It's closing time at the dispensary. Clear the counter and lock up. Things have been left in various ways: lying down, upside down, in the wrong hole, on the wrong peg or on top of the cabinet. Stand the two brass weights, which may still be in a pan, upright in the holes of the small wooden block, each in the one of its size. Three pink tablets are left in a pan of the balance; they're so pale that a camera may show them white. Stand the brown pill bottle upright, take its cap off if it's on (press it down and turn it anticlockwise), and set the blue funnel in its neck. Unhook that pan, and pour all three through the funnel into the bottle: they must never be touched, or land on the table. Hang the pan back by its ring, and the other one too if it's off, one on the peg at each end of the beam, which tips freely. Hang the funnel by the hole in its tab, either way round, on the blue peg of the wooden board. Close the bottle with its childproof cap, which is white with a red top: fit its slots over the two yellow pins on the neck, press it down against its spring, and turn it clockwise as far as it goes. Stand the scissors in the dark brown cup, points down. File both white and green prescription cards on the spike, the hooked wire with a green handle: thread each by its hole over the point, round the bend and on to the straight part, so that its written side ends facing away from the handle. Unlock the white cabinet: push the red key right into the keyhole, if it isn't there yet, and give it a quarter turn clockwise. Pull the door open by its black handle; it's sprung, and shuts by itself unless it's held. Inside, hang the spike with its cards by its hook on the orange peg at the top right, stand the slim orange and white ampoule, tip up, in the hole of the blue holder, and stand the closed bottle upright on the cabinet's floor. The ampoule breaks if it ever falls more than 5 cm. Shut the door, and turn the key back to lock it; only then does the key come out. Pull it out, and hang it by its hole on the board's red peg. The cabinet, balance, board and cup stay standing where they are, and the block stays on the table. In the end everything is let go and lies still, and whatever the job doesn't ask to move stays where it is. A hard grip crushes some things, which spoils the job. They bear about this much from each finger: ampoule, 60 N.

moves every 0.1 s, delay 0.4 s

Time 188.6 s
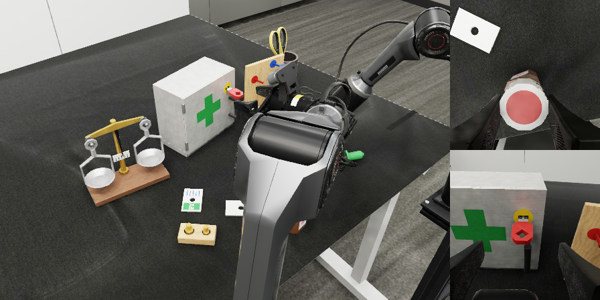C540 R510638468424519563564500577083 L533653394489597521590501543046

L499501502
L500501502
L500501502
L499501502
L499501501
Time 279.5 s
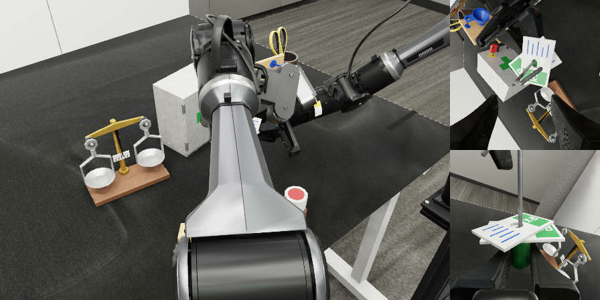C540 R503614400406514468465462586020 L499590388502574567481566428055

R522492533495515504490 L482510514502484496500
R522493532495515504490 L483511515502484496500
R520496535495516504490 L483514518502483494500
R519499538494518504490 L483516521502482493500
R515499532496515504490 L487514518501485494500
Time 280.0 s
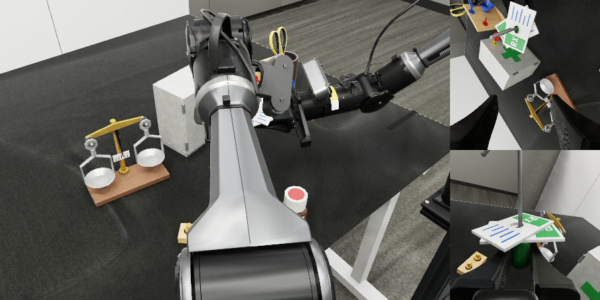C540 R512613412402512487483468593020 L494590389496572569493569428055

R514501534495516503490 L488516519501484494500
R514503537495517504490 L487517521502483493500
R512502531496514503490 L490513519503486494500
R513503533496516503490 L493514521504486493500
R514506536495517503490 L494516523504484492500
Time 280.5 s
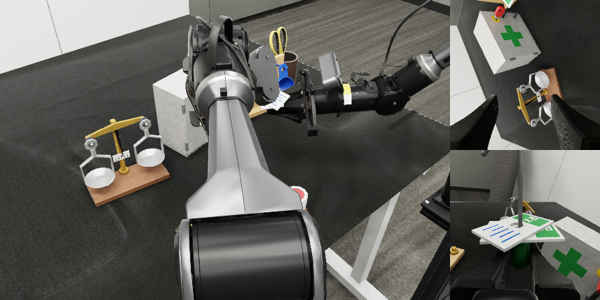C540 R520615425401511507505475597020 L488594396486572568516570430055

R512505531496515503490 L496514520504487493500
R513506534496516502490 L497516523504486493500
R514509536496517502490 L498516526505485492500
R512508530497514501490 L499514523505488493500
R513509533496516501490 L501515524506487492500
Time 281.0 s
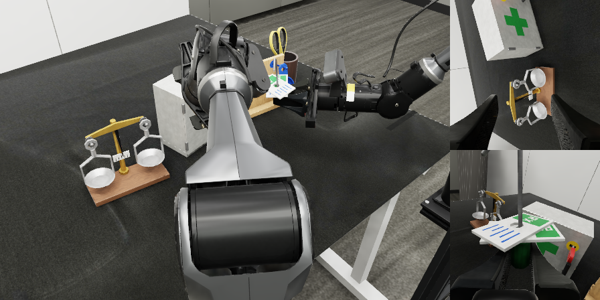C540 R525617439405510528527483595020 L484601403479572566539568438055

R515510537495518501490 L502516528507487490500
R512509531496515501490 L503513524506489492500
R514509534496516501490 L505516526507489491500
R514508537496517502490 L508518529508487490500
R511505531497514502490 L507515526507490491500
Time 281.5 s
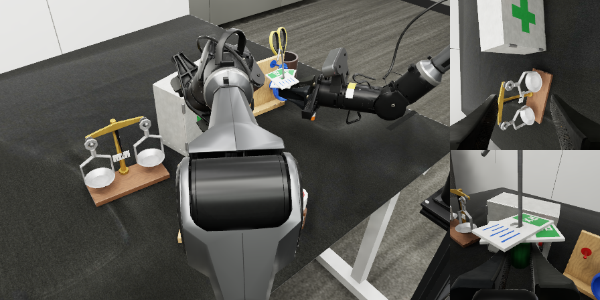C540 R530621451412511547546490588020 L483608412474571565558565451055

R511504533497515502490 L510517528507489490500
R512504535497516502490 L512519531508489488500
R509503529498513501490 L512515526508491490500
R508502525499512501490 L513518527508491490500
R507502522500510501490 L515519530508491489500
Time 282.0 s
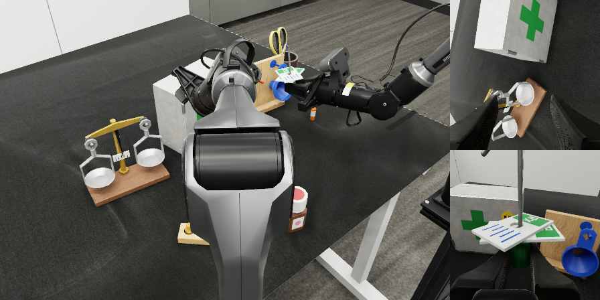C540 R536626464424516563563497577020 L484616421472571565573559467055

R505501518500508501490 L515516527508492490500
R503499512501505501490 L517518528508492489500
R500497507502503501490 L519520530509492487500
R499496504 L518517528508493488500
R499496504 L520519529508494488500
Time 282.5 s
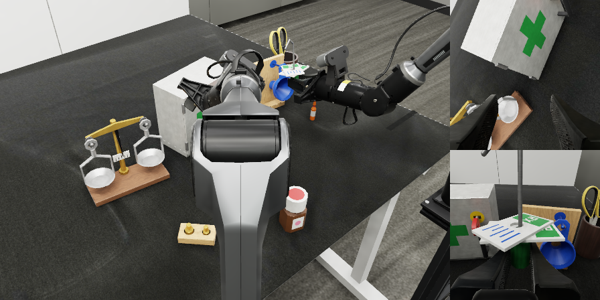C540 R539628472434518573574500567020 L488624430472569567585550483055

R498496503 L521519530508494487500
R498496503 L521518528508495488500
R499497502 L522519529508495487500
R499498501 L524519532508495487500
L523517530508495487500
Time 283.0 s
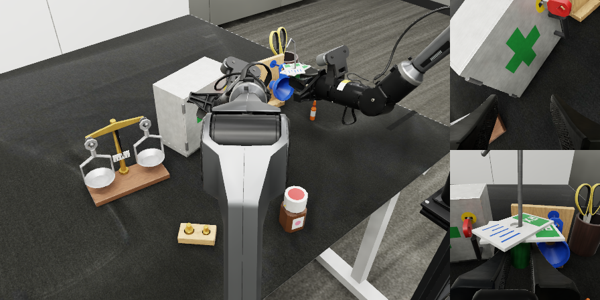C540 R540628474436518575576501565020 L493634442475567570594535500055

L522516531508496488500
L521514531508497489500
L519512529507498490500
L517509524506499492500
L513505521506500494500
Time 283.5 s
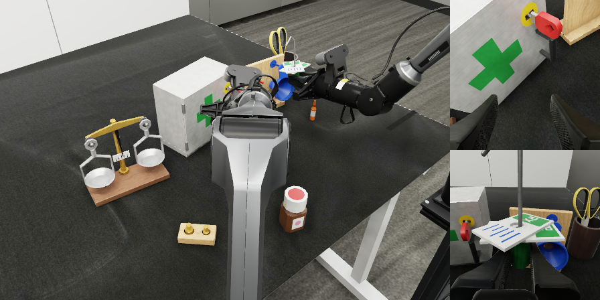C540 R539628475437516576577500564020 L500643453479565573598517513055

L511502518505501495500
L509500515505501496500
L508499513504501497500
L506499512503501498500
L505500511503501498500
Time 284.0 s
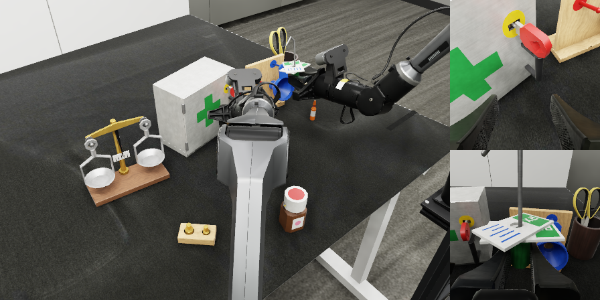C540 R539628475437516576577500564020 L504648463483561577598506518055

L505501510503501498500
L504501509503501498500
L503500507
L503498505
L503498503
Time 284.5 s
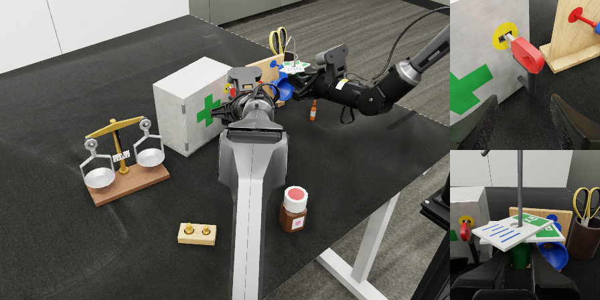C540 R539628475437516576577500564020 L505648467484558580598502518055

L503498502
L503498502
L502499502
L502499501
hold
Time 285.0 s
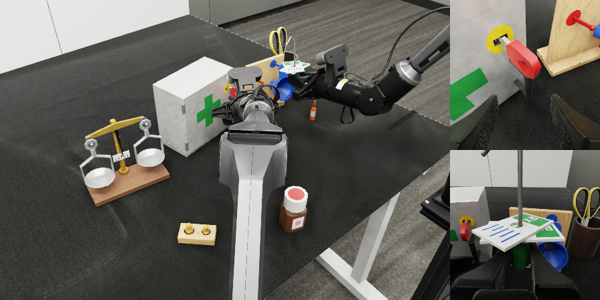C540 R539628475437516576577500564020 L505648469485558580598501518055

hold
hold
hold
L500500500500499501475
L500500500500500501475
L499501500499500501486
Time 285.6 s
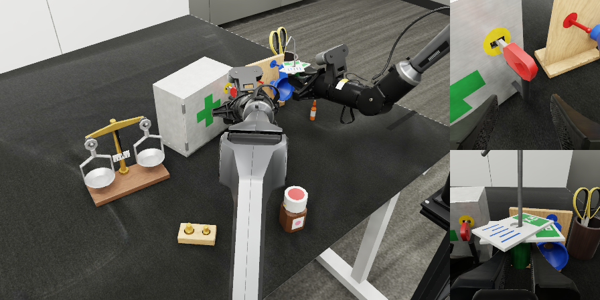C540 R539628475437516576577500564020 L506648469486557581599500517055

hold
hold
hold
hold
L496507506499499500500
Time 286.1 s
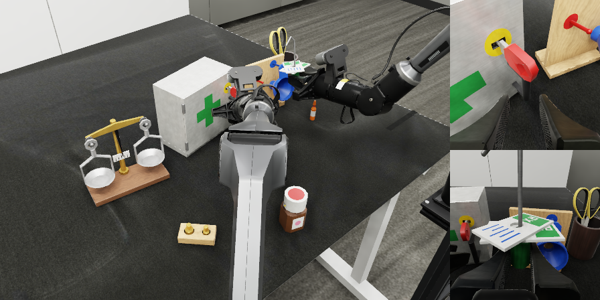C540 R539628475437516576577500564020 L506648469486557581599501517031

L493513510498499501500
L493516510497499501500
L494514510497499501500
L495510511
L496506511
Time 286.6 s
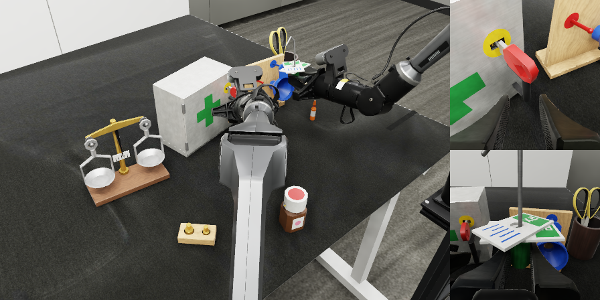C540 R539628475437516576577500564020 L506649471485557581599501517031

L497505509
L498504508501500500500
L498504506
L501500505502501499500
L503497504
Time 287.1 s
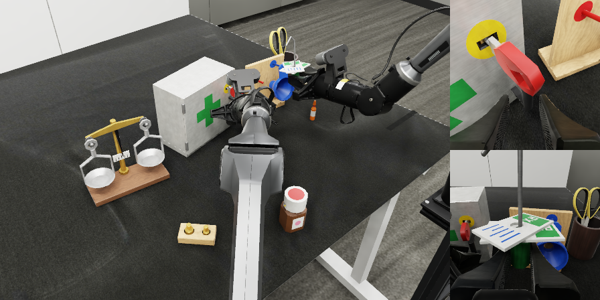C540 R539628475437516576577500564020 L504654475484559579598502518031

L504495504503501499500
L503495503
L501497502
L501498502
L500498501
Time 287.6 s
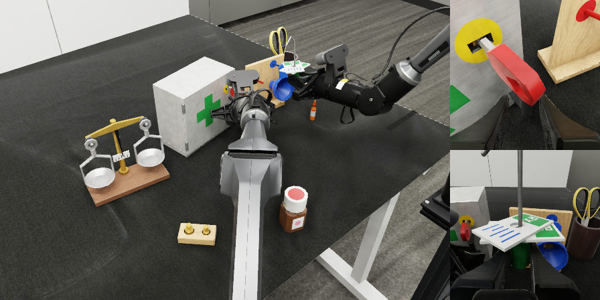C540 R539628475437516576577500564020 L505655477485558580598501518031

L500498501
hold
L500498501
L500498501
hold
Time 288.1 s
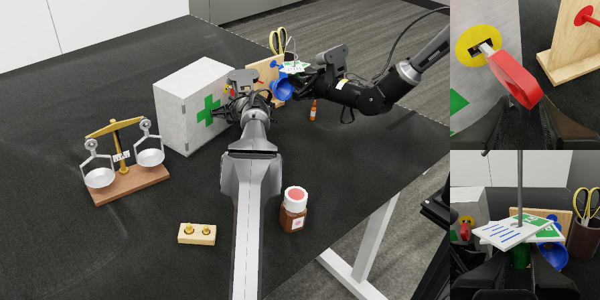C540 R539628475437516576577500564020 L505655478485557581598500518031

L500498500
L500498500
hold
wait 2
L500499500500500500477
L500499500500500500477
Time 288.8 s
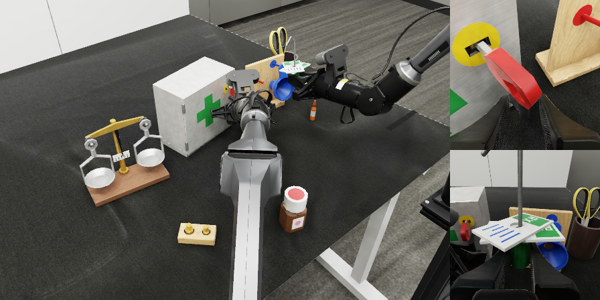C540 R539628475437516576577500564020 L505655478486557581599500517031

L500499500500500500489
hold
hold
hold
hold
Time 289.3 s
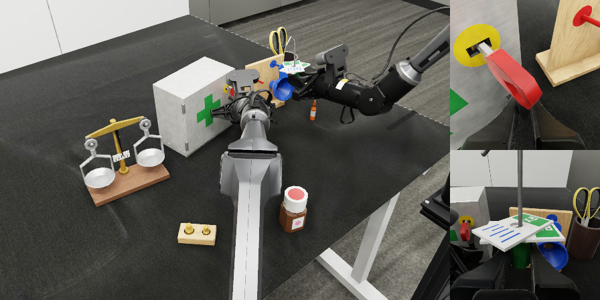C540 R539628475437516576577500564020 L505655478486557581599500517011

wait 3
L504493497502505499500
L508487493504510499500
L514488483504516500500
L516488476504518500500
L517489469504515501500
L517489465504512501500
L513489473504507501500
L510489472503505501500
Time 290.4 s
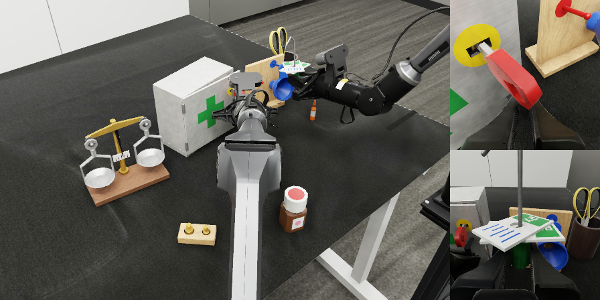C540 R539628475437516576577500564020 L508654473496557582600500505011

L509490468503504501500
L508490472504502500500
L503490470504500500500
L500490467504500500500
L499490473503500500500
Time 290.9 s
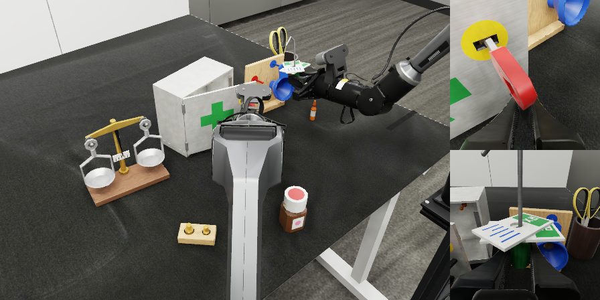C540 R539628475437516576577500564020 L514654459508557582599501489011

L493491473504499499500
L488491471504498499500
L488491474504497499500
L486492473504497499500
L483492470504496499500
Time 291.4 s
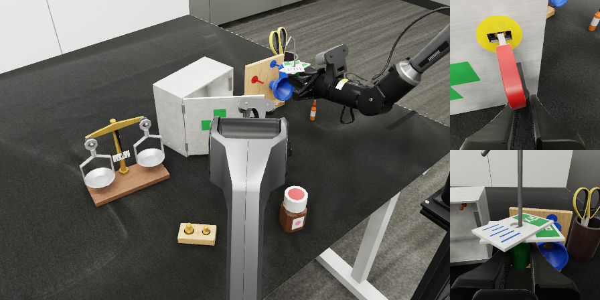C540 R539628475437516576577500564020 L515654445509557581599502488011

L484492476503497499500
L482492475503496499500
L480493472503496499500
L484493479504497499500
L482493479504503498500
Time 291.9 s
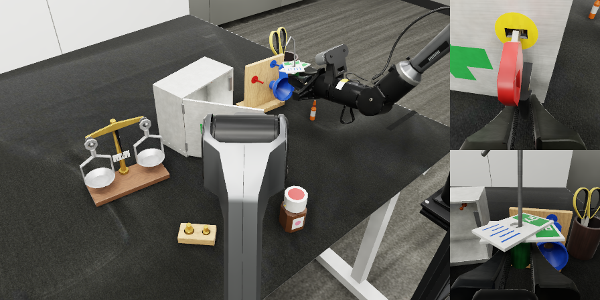C540 R539628475437516576577500564020 L510654431507557582600501490011

L480494477503509498500
L477494475502517498500
L478494477502522498500
L480496481501523498500
L484498485500520499500
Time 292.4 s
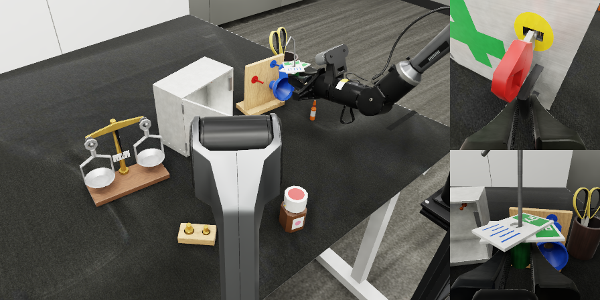C540 R539628475437516576577500564020 L501654419507557582600500491011

L489500490500517499500
L494500493500513498500
L496500495500511498500
L497500496500509498500
L497500497501508498500
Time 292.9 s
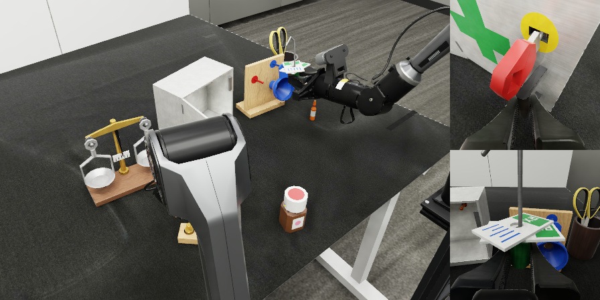C540 R539628475437516576577500564020 L490654411527558577594500467011

L498500498501507498500
L498500498501507498500
L500500499500505498500
L501500501501503499500
L501501503501501500500
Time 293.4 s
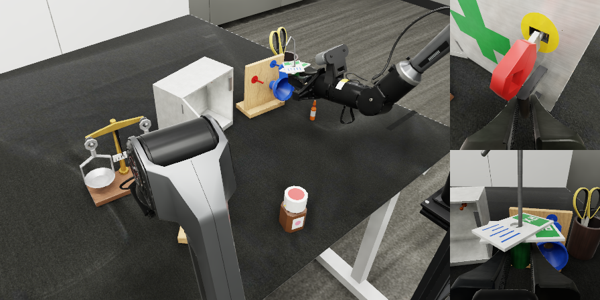C540 R539628475437516576577500564020 L487654410535558574590500457011

L502501503
L502501503
L501501503
L501501503
L501501503
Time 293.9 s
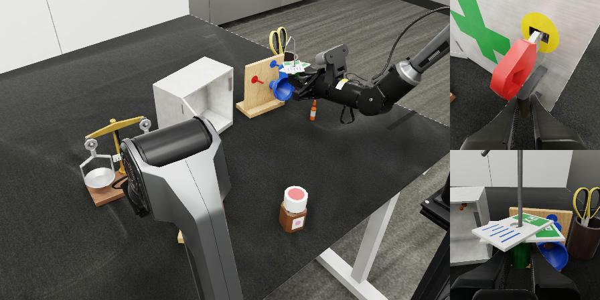C540 R539628475437516576577500564020 L486654409537557573589500455011

L501501503
L501501502
L500501502
L500501502
L500501502
L500501502
R490504499498499501490 L499501502
R479509498497498503490 L499501502
R469516495496497505490 L499501502
R465520494495496506490 L499501502
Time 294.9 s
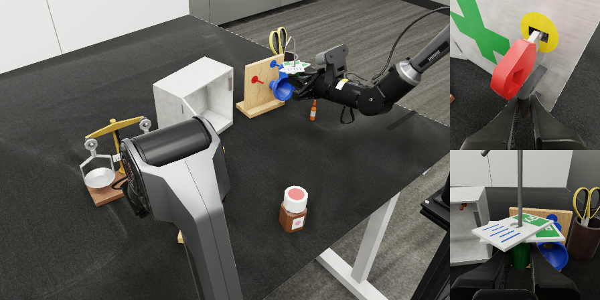C540 R539628475437516576577500564020 L486654409538557573589500454011

R469517494496497506490 L499501502
R469518493496497505490 L499500502
R467520491496496505490 L499500502
R469520491496496505490 L499501502
R470522490496496505490 L499501502
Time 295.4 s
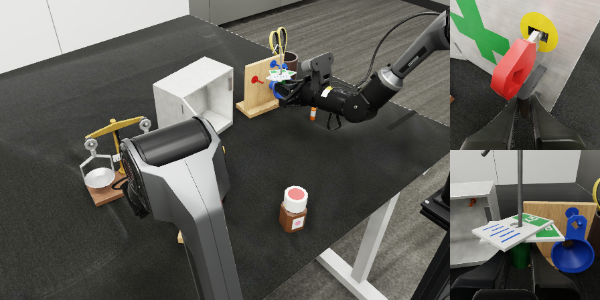C540 R530634474434518573575506566020 L486654409538557573589500454011

R469523488496496505490 L499501502
R470521488497496505490 L499500502
R472521489497496504490 L499500502
R475518491497496504490 L499500502
R477516493498496503490 L499501502
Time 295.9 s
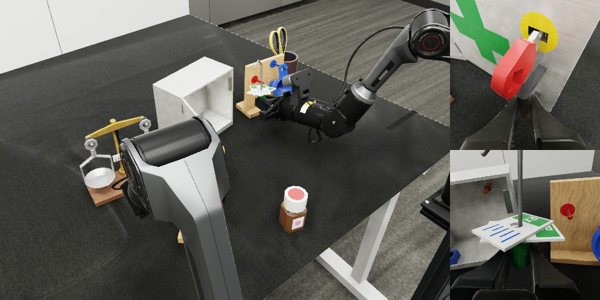C540 R516644470430518569571515568020 L486654409538557573589500454011

R481513494498497503490 L499501502
R486508495499498502490 L499500502
R488505497499498502490 L499500502
R488502499 L499501502
R489502501 L499501502
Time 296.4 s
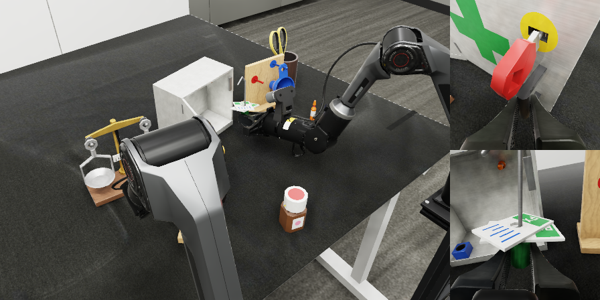C540 R506653467427519565568521570020 L486654409538557573589500454011

R490502501 L499500502
R491504501499498501490 L499501502
R491504501 L499501502
R492505501 L499501502
R495503502 L499500502
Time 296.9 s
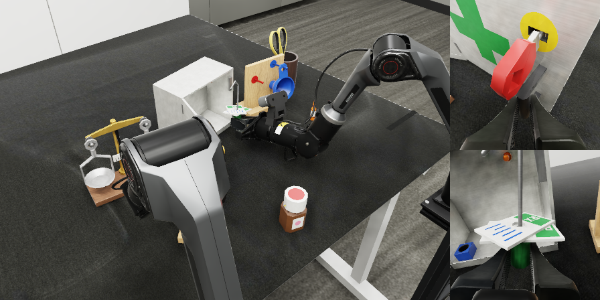C540 R503655467426517565567523571020 L486654409538557573589500454011

R498502502 L499500502
L499501502
L499501502
L499501502
L499500502
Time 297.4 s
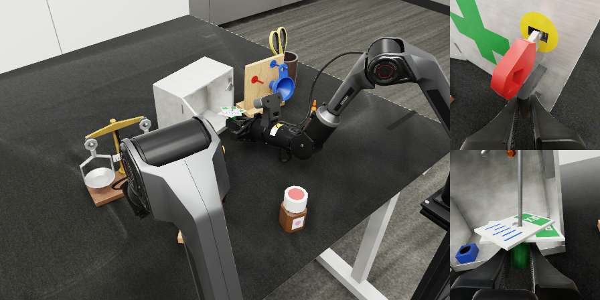C540 R500656468425517564566524571020 L486654409538557573589500454011

L499501502
L499501502
L499500502
L499501502
R494499506501500499490 L499501502
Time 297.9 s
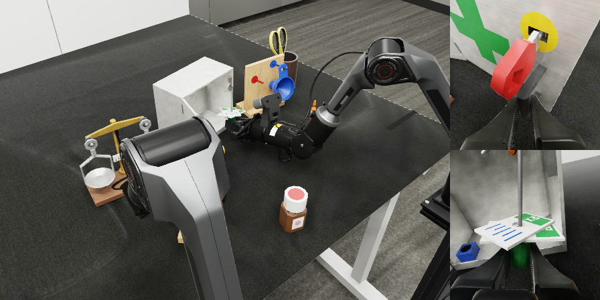C540 R499657467425518563566523572020 L486654409538557573589500454011

R489500512502500498490 L499500502
R485500516502500498490 L499500502
R483502516 L499501502
R483502515 L499501502
R482501515 L499501502
R489501510 L499501502
R491502508502499498490 L499500502
